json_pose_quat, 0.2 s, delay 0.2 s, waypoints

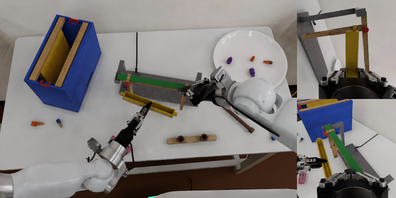R 514 -86 230, 43 52 -74, 76 -65 -2, 0. L 488 16 165, 82 -58 -6, -3 -14 99, 28. Camera 108 26 1081, 40 -1 -91, -2 -100 0
{"right": {"position": [0.514, -0.086, 0.230], "rotation": [0.160, -0.847, -0.388, -0.326], "gripper": 0.000}, "left": {"position": [0.488, 0.016, 0.165], "rotation": [0.586, 0.667, 0.291, 0.355], "gripper": 0.028}}

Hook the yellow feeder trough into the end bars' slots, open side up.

{"right": {"position": [0.529, -0.083, 0.235], "rotation": [0.148, -0.852, -0.387, -0.320]}, "left": {"position": [0.503, 0.003, 0.170], "rotation": [0.596, 0.632, 0.333, 0.365], "gripper": 0.000}}
